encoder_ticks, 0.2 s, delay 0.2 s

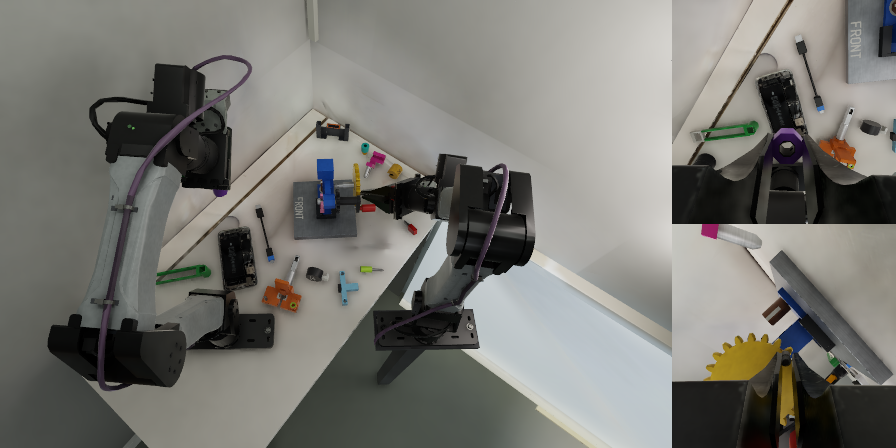R joints -10 91 27 12 -53 77, 293 -101 62, 50 72 -48, -68 -2 -73, 8. L joints -5 62 76 -74 0 0, 210 185 241, 50 -5 -86, -9 -100 0, 23. Camera -192 -8 837, 47 -2 -88, -2 -100 1
1929,3089,2354,2183,1447,2918,8,1986,2753,2911,1209,2047,2045,23

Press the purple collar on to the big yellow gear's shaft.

1958,3083,2339,2223,1465,2957,0,1986,2753,2911,1209,2047,2045,10
